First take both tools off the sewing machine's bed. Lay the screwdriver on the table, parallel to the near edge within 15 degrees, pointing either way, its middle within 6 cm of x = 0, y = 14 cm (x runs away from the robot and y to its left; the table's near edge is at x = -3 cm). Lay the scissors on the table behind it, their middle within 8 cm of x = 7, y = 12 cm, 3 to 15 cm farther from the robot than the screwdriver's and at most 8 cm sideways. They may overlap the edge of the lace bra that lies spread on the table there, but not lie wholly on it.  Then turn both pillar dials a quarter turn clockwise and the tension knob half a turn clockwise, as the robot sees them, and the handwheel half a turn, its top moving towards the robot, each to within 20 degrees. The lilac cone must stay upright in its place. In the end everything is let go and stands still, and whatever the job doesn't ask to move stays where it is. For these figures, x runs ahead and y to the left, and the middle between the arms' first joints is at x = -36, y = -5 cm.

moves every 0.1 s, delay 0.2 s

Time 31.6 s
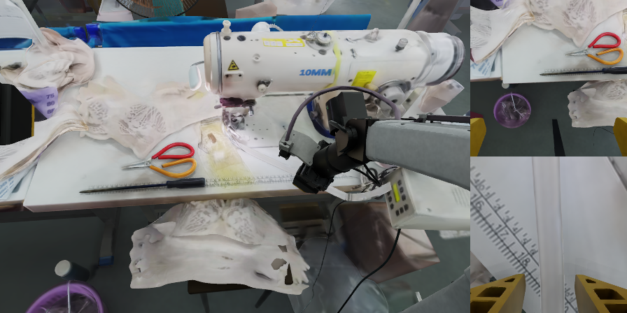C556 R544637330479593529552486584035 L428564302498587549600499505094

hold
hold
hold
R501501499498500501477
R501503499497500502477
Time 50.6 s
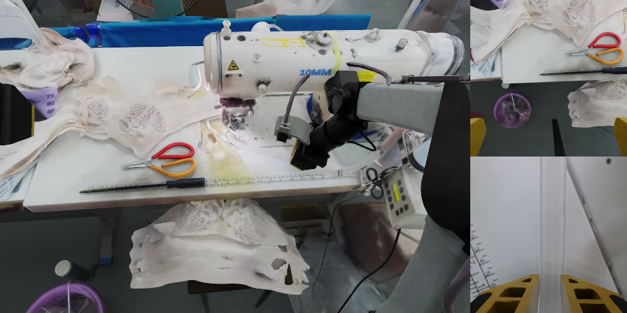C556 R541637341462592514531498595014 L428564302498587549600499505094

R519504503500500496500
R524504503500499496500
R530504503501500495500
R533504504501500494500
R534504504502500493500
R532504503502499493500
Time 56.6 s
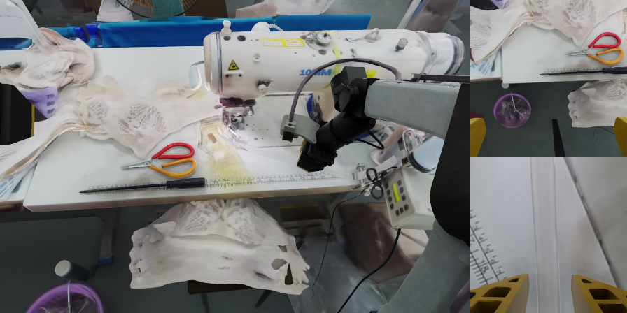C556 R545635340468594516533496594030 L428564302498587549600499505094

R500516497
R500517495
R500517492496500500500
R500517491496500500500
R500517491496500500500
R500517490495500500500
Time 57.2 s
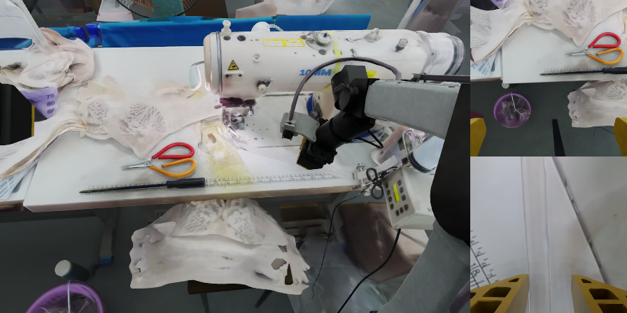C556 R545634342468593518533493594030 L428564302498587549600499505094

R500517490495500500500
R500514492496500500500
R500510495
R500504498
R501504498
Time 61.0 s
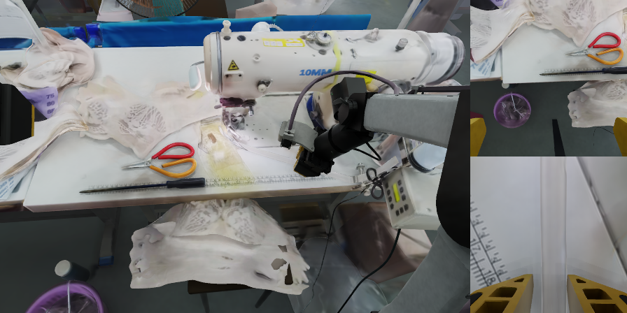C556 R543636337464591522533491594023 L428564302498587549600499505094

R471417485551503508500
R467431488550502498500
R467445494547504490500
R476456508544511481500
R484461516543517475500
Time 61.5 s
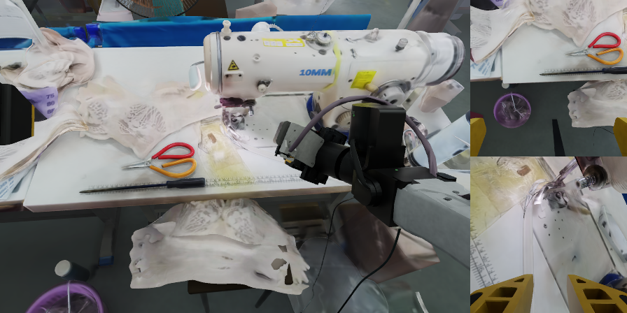C556 R530610333456554572534436569023 L428564302498587549600499505094

R492463525541522469500
R498470529536526466500
R505477527527526469500
R507476525521523474500
R509470520515517484500
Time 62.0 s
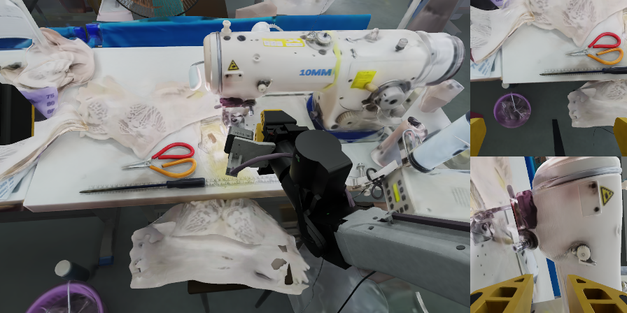C556 R516598339473515595513403519023 L428564302498587549600499505094

R507470513511512492500
R506472508508508497500
R502473506507505500500
R500473506507504502500
R499473506506503503500
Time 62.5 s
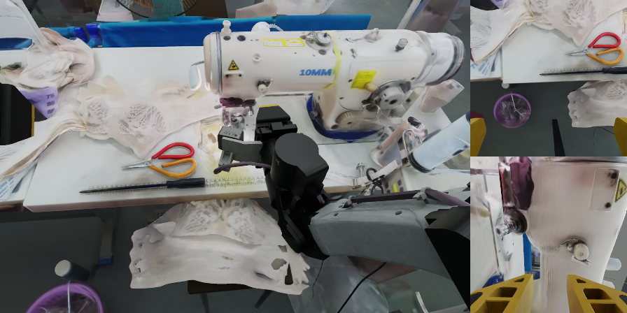C556 R519598343489508599494400508023 L428564302498587549600499505094

R500478504505502502500
R501485501504501502500
R501490500
R500491499
R500492500
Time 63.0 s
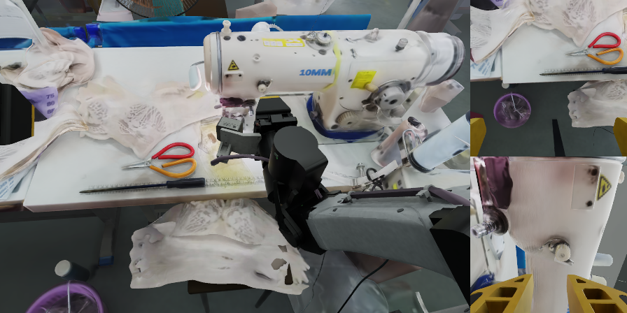C556 R519594345492504600495400504023 L428564302498587549600499505094

R500494500
R499497500
hold
hold
R498499506500500500513
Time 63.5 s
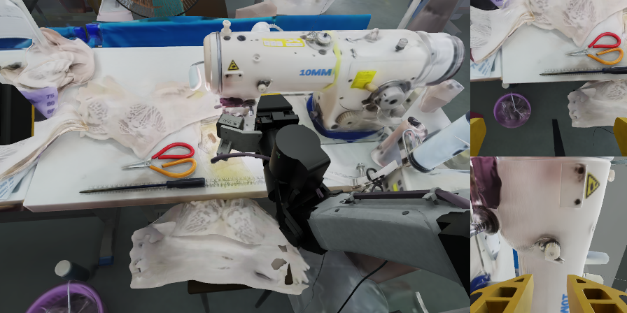C556 R519592345492502600496400502023 L428564302498587549600499505094

R497499513500500500513
R497500517499500500506
R497509519497500498500
R498516520495500497500
R500518521495500497500
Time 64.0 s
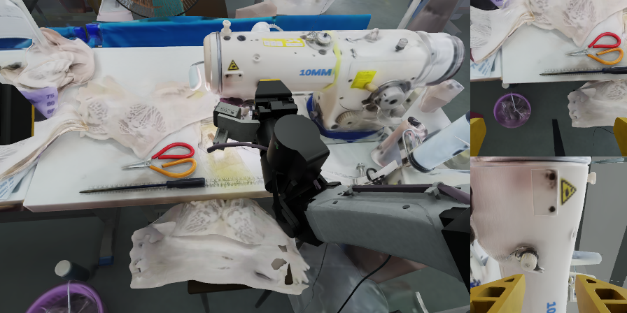C556 R517586348492498600499400498035 L428564302498587549600499505094

R500517515496499498500
R500517509496499498500
R500517508496498498500
R500517508496498498500
R500517508496499498500
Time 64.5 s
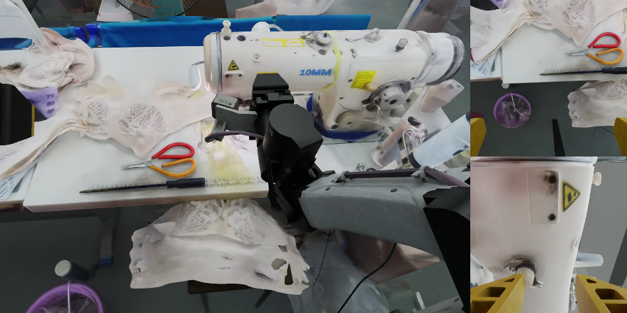C556 R517587352493498600498400498035 L428564302498587549600499505094

R500517508496498498500
R500517508496498498500
R500517507496498498500
R500517508496498498500
R500518508496498498500
R500517508496499498500
R500518508496499498500
R500518508496498498500
R501514502496498498507
R501512496496498498507
R502516494495499497500
R502518492496499498500
R503518494496499498500
R503519496496499498500
R503517499496499498500
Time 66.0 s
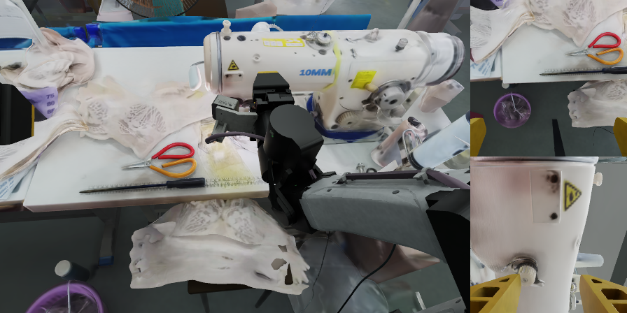C556 R517587351493499600498400499042 L428564302498587549600499505094

R503518500496499498500
R502518502496499498500
R500518503496499498500
R500518505496499498500
R500518507496499498500
R500516509496499498500
R500513510496499498500
R501512508496499498500
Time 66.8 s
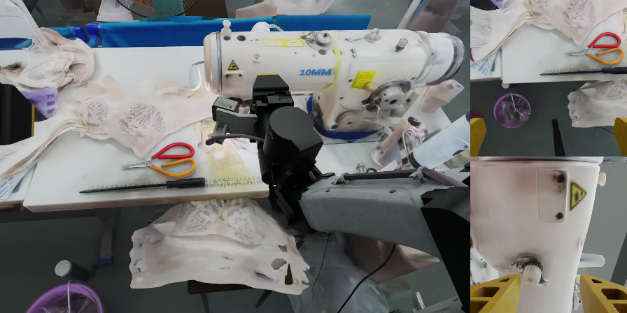C556 R517588351493499600498400499042 L428564302498587549600499505094

R501513507496499498500
R501513507496499498500
R501513507496499498500
R501513507496499498500
R501513507496499498500
R501513507496499498500
R501513507496499498500
R501513507496499498500
R501513507496499498500
R501513507496499498500
R501513507496499498500
R501513507496499498500
R501508499496499498500
R502502491496499498500
R503505489497499499500
R504507489
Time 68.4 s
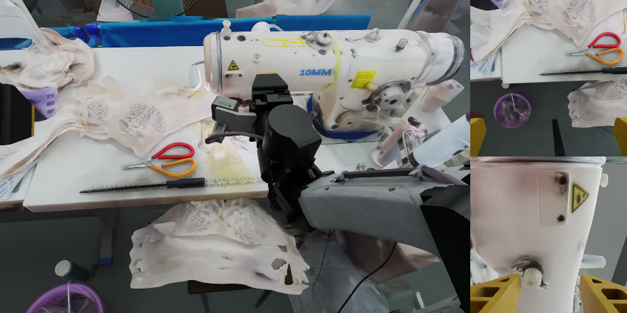C556 R517589352493502600496400502042 L428564302498587549600499505094

R502522494497499498500
R501528498495499497500
R500527499495499497500
R500529499494499497500
R500527499494499497500
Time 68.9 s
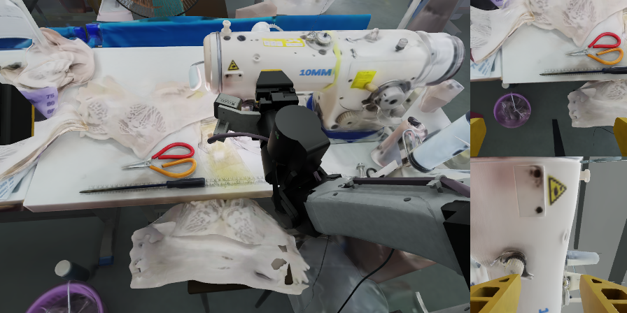C556 R517585350493497600499400497042 L428564302498587549600499505094

R501527499494499496500
R501527499494500496500
R501527498493500496500
R501522499494500497500
R500512499497500498500
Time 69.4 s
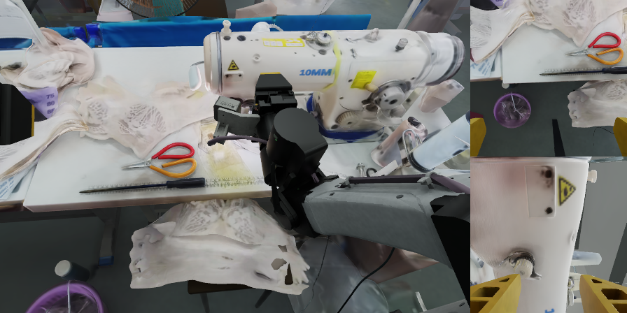C556 R517587350493498600498400498042 L428564302498587549600499505094

R500507500
R500504500
hold
hold
hold
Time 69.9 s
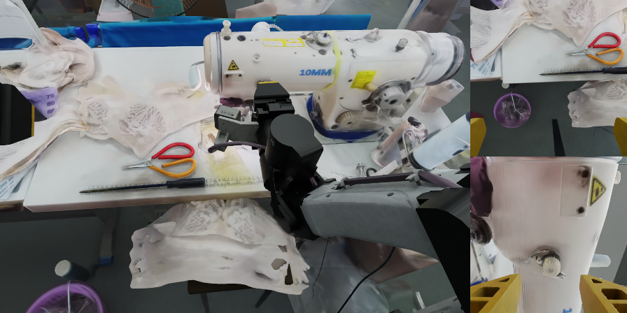C556 R518592350493502600496400502042 L428564302498587549600499505094

R500500502
R499501504
R499501506
R500499507
R499495508
R498492509
R498489511502499502500
R498487511503499502500
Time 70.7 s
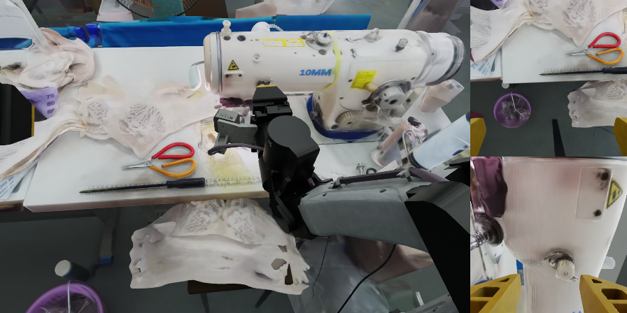C556 R517594350493505600495400504042 L428564302498587549600499505094

R499485510503499502500
R499486510503500502500
R500487509503500502500
R500487508503500502500
R501489507
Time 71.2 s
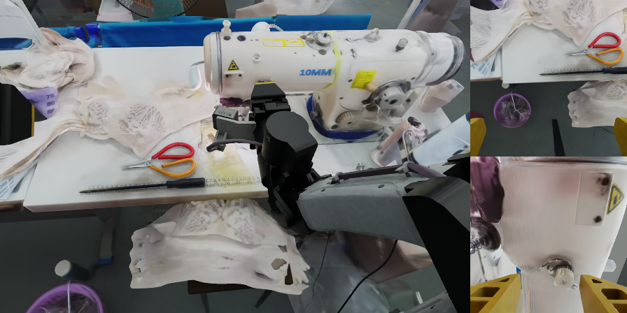C556 R517594352492505600495400504042 L428564302498587549600499505094

R500489507
R500489507
R500489506
R501492505
R501495503
R500497501
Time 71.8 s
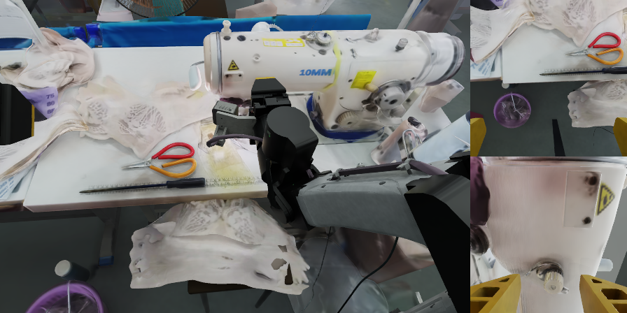C556 R517592353492503600496400503042 L428564302498587549600499505094

hold
hold
hold
R500500500500500500465
R501501500500500500465
R501501500500500500486
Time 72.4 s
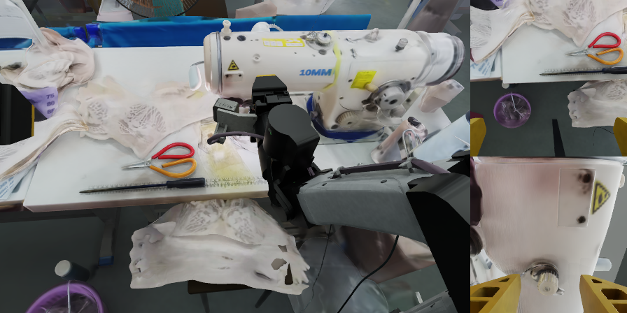C556 R517591354492502600496400502032 L428564302498587549600499505094

R501500500500500500494
R501501500500500500494
R501500500500500500494
R501500500499500509490
R501500500498500518490
R501500500497500535490
R501500500496500549490
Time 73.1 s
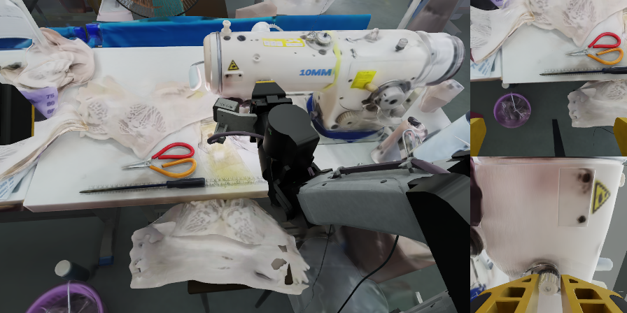C556 R517591354492503600500400503014 L428564302498587549600499505094

R501501500495500561490
R501501500494500568490
R501501500493500573490
R501501500493500575490
R501501500493500576490
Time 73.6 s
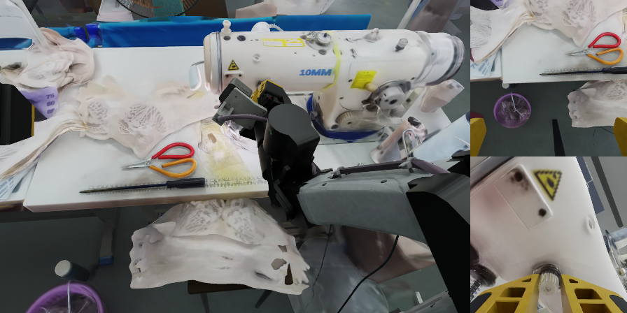C556 R517591354492502600558419507014 L428564302498587549600499505094

R500501500493500576490
R500501500493500576490
R500501500493499576490
R500501500493499576490
R500502500493499576490
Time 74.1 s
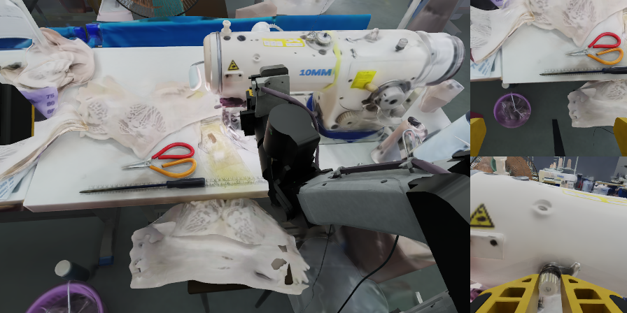C556 R517591354492502600600497508014 L428564302498587549600499505094

R500502500493499577490
R499502500493499577490
R499501500493499573490
R499501500494498570490
R499501500495498557490
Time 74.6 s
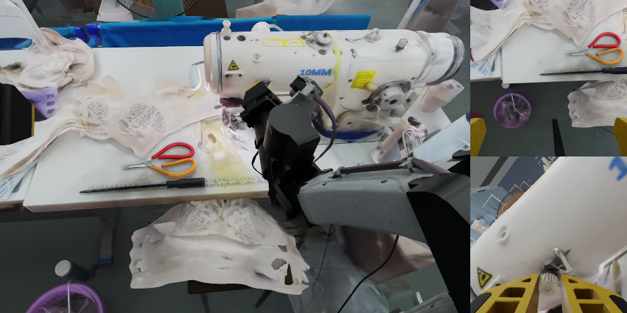C556 R517591354493502600562578503014 L428564302498587549600499505094

R499501500496498546490
R499501500497498529490
R499501500498498517490
R499501500499498508490
R499501500500498504490
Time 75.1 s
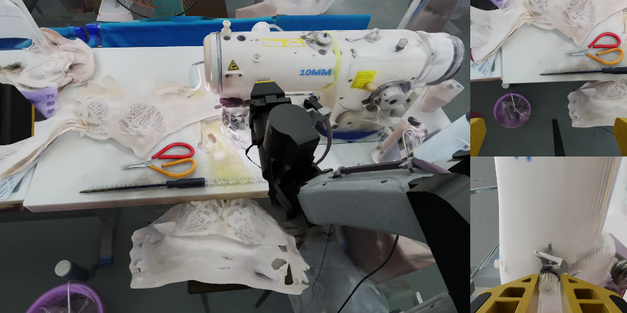C556 R517591354493502600506600498014 L428564302498587549600499505094

hold
hold
hold
R499501500500498500537
R499501500500498500537
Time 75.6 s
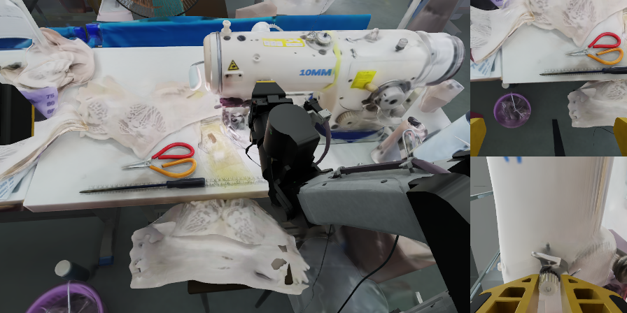C556 R517591354493502600501600498014 L428564302498587549600499505094

R499501499500499500523
hold
hold
hold
R502501493500501499500
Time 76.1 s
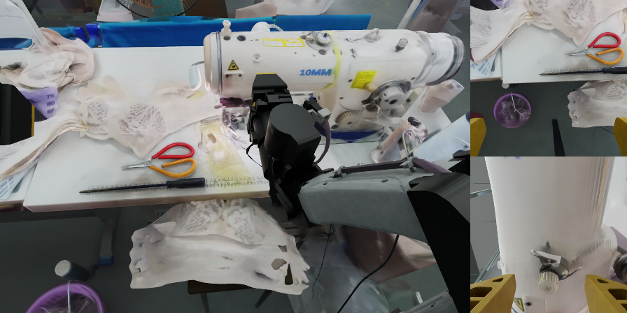C556 R516591354491502600501600498049 L428564302498587549600499505094

R503502486499501498500
R508508472498502488500
R514508460497504480500
R522514455494506461500
R531522455491508446500
R538532461486507436500
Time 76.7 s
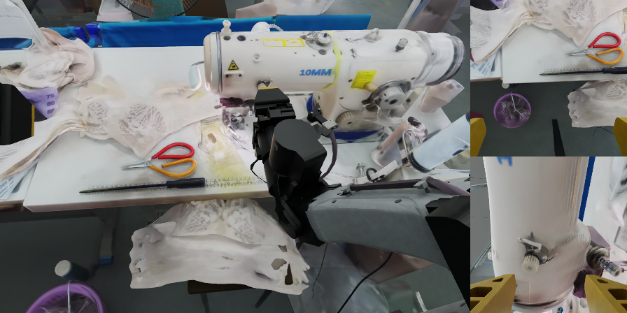C556 R519595346492508599513599493049 L428564302498587549600499505094

R540538466483506431500
R542544473478502432500
R544550477474499434500
R543552484474497444500
R543553492475496452500
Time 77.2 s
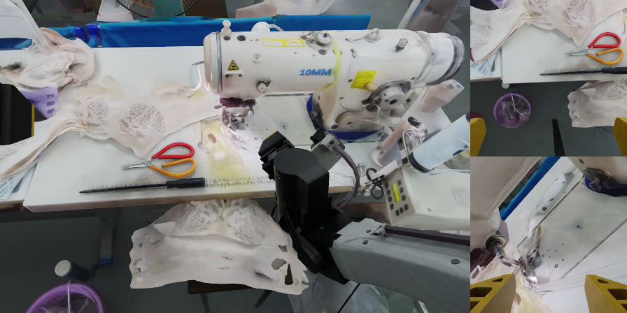C556 R531613332510535593577556471049 L428564302498587549600499505094

R536549495479497464500
R527538497484497474500
R515519497492497485500
R509508497496498491500
R505502497498499495500
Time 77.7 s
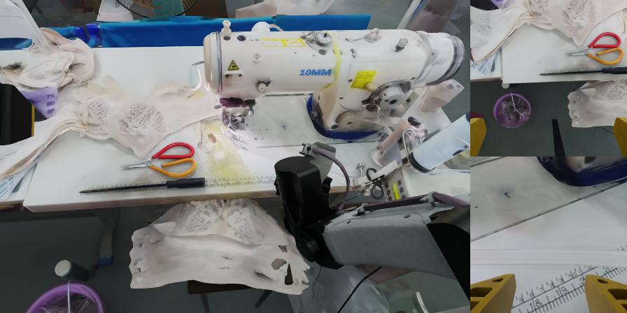C556 R544631330526551582594505467049 L428564302498587549600499505094

R505503496498500496500
R504503496498500497500
R504503496498501497500
R504503496
R504502496
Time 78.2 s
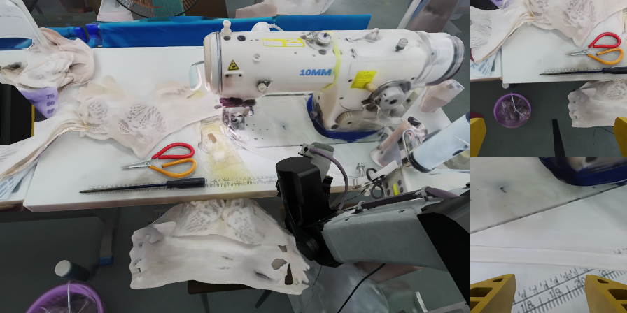C556 R545632330527551582595500469049 L428564302498587549600499505094

R504501497
R503500498
R503499499
R502499500
hold
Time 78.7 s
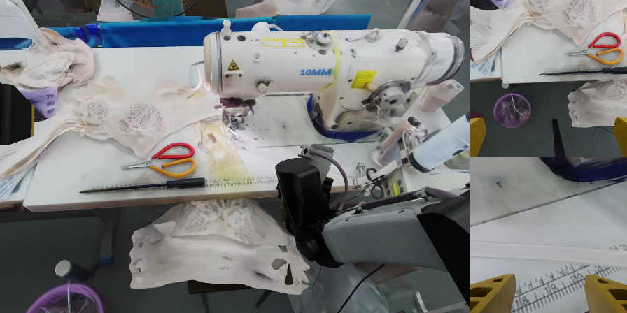C556 R545633329528552581595498468049 L428564302498587549600499505094

hold
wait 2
R500502501
R500505503
R501508504
R501511504
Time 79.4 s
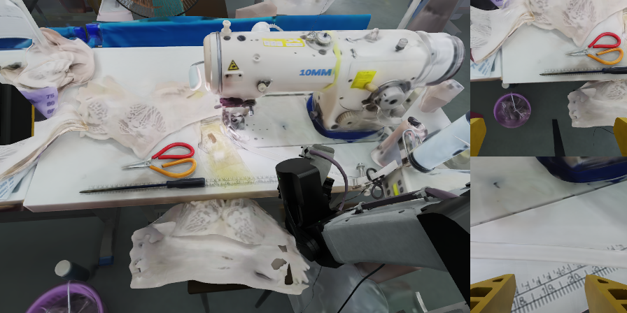C556 R546633329529552581595498467049 L428564302498587549600499505094

R501510505
R501509506
R500506509
R499504511
R497500514501497502500
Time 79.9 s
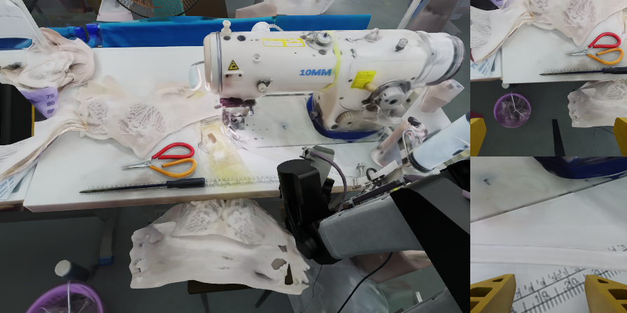C556 R548636330531551580594496466049 L428564302498587549600499505094

R495499515501496502500
R494499516501496502500
R494499517501496503500
R494499517501496503500
R494500517500496503500
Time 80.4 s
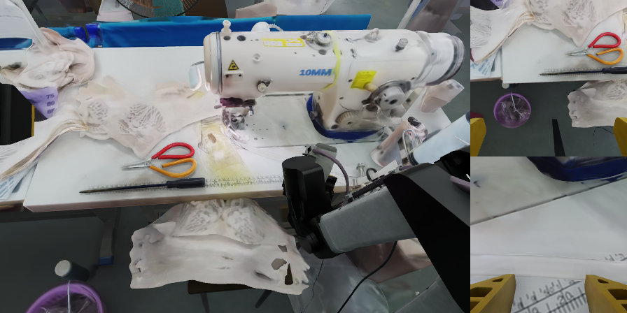C556 R550636333532551580594496465049 L428564302498587549600499505094

R493500514500496502500
R492499511501497502500
R492499508501497502500
R492499508501497502500
R492500508500497502500
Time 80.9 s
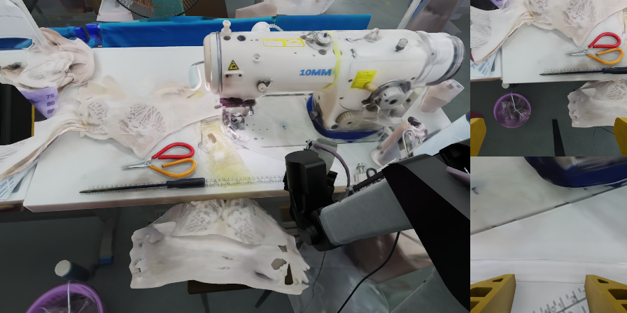C556 R551637336532551580594496465049 L428564302498587549600499505094

R492500508501497502500
R493499506501497502500
R495500503
R496499502
R498499502
R499499501
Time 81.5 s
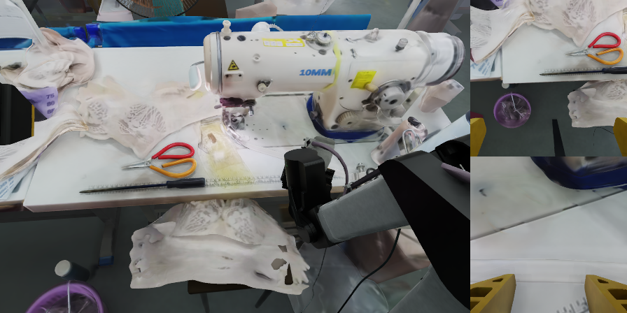C556 R549637337529552581595498467049 L428564302498587549600499505094

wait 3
R498498495
R497497490
R497491487
R497487484
R500481486
R502480489502503501500
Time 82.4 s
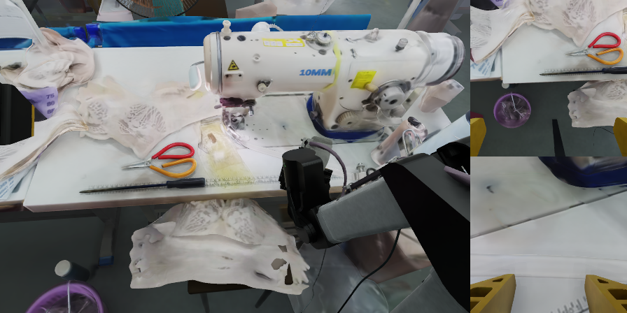C556 R547636336527553581595497470049 L428564302498587549600499505094

R503486491501503500500
R503491493502503500500
R503495494502503500500
R503495494502503500500
R502495494
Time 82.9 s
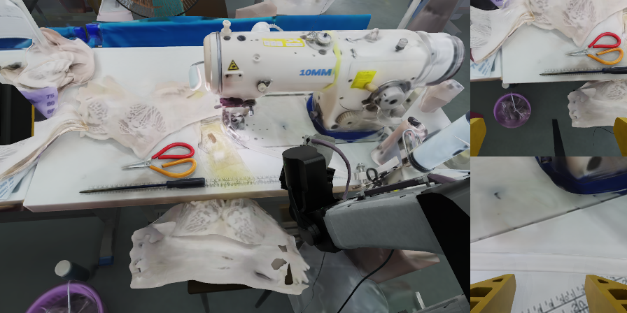C556 R547632334527553580595497469049 L428564302498587549600499505094

R502495494
R503497495
R503500495
R502502497
R501501498
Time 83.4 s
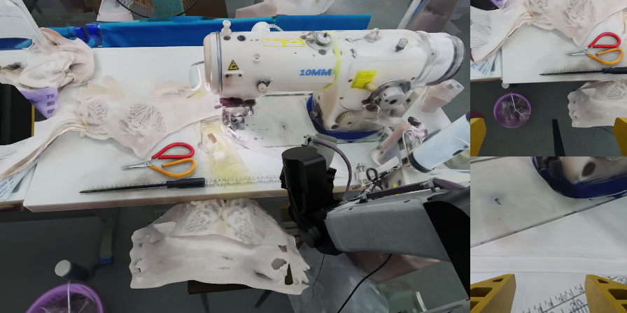C556 R547630334529551581594498467049 L428564302498587549600499505094

hold
hold
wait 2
R501492502499495491513
R503483503498490483513
R509473507496482465506
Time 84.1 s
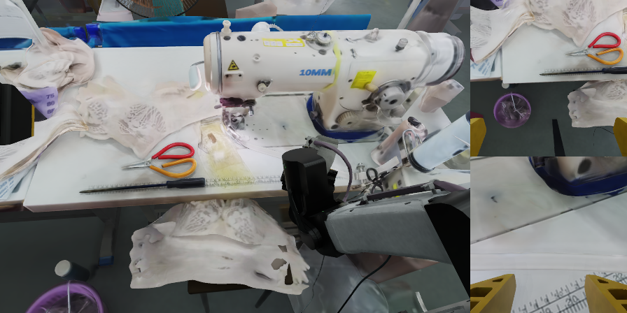C556 R548630333529551581594498467053 L428564302498587549600499505094

R516468511494476450500
R523472514492473436500
R529477515489472427500
R531487516485473421500
R530496518482475418500
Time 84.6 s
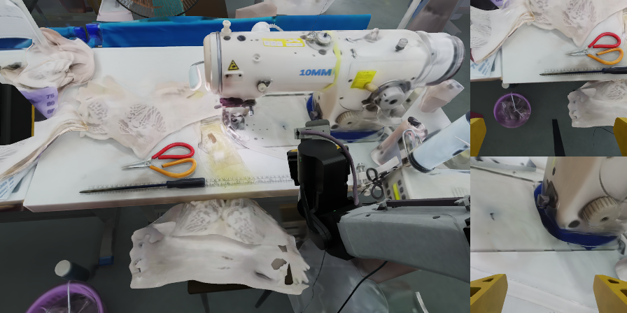C556 R552618337531537588588454488062 L428564302498587549600499505094

R529507520480478418500
R529513521478480419500
R523517518479484432500
R515516516482487445500
R504510513489489465500
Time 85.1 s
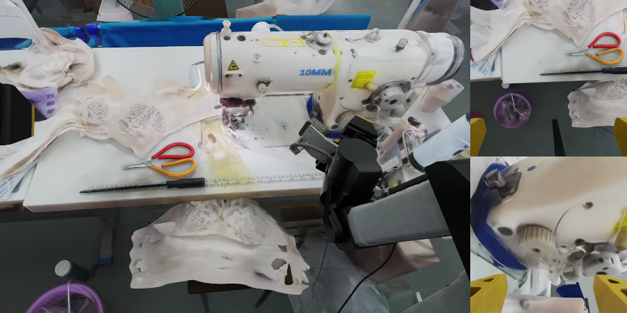C556 R567612344537517591517402511062 L428564302498587549600499505094

R500506511493492480500
R498502509497494490500
R499501509499496495500
R499501508500497497500
R500501508500497498500
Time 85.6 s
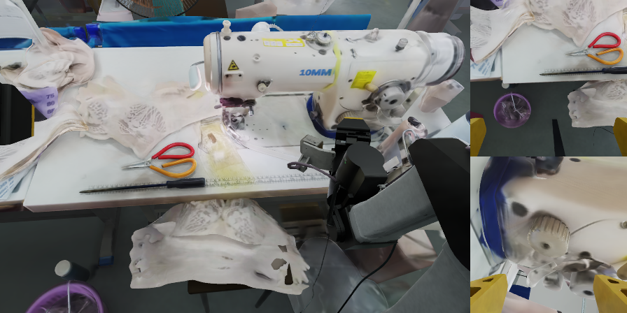C556 R570615345535516592480405524062 L428564302498587549600499505094

R500501506
R500500504
R499501502
hold
hold
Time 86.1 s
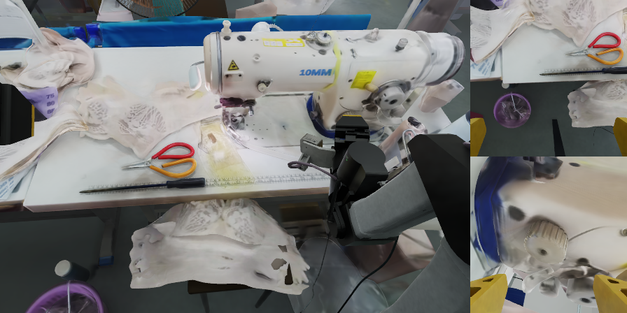C556 R570615347533515593477405523062 L428564302498587549600499505094

hold
hold
R503501505501501500500
R505502511502502500500
R506505513
R506505513502502499500
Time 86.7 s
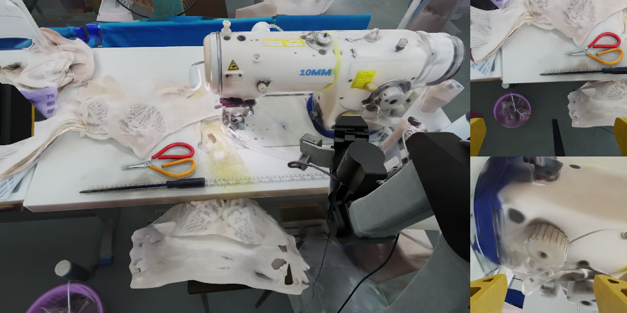C556 R570616349533514593477405522062 L428564302498587549600499505094

R506505512
R506506512501502499500
R506505510
R505504510501502499500
R503502506
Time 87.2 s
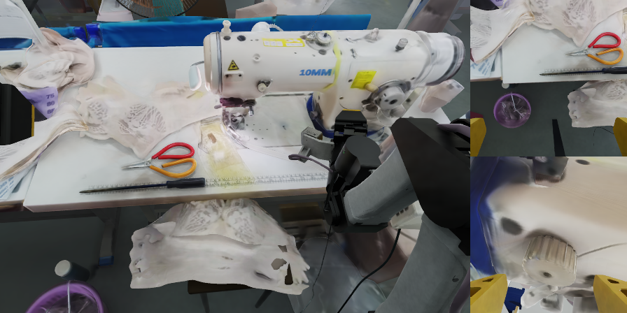C556 R572618354535511593477405520062 L428564302498587549600499505094

R502503502
R502502500
R501501499
R501501499
hold
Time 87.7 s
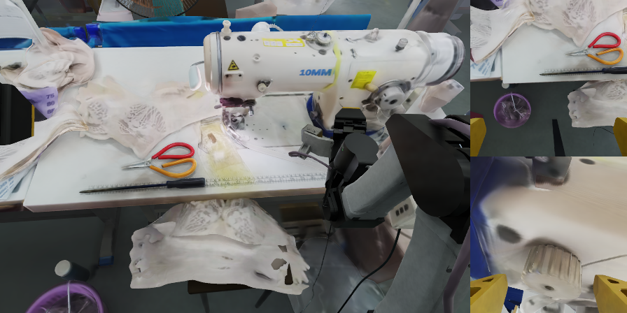C556 R573618357536510593477405519062 L428564302498587549600499505094

R501501499500501500471
R501501500500500500471
R501501500500500500487
R501502499499501500493
R501502499499501500493
R501502499499501500493
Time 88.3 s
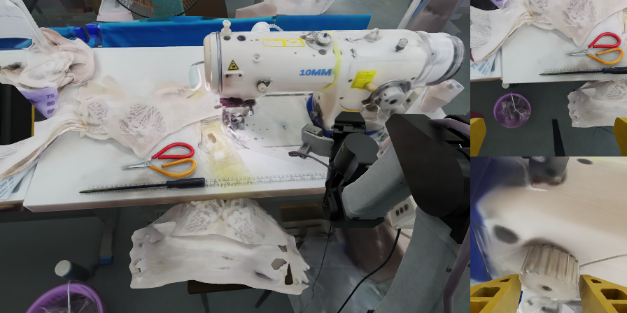C556 R573618357535509593477405519041 L428564302498587549600499505094

R501502499
R501502499
R501502499
R501502499
R501502499500501507490
R501502499501501513490
R501501499503502525490
R500501499505503534490
R500500499507504543490
R500502499509504549490
R500502499510505554490
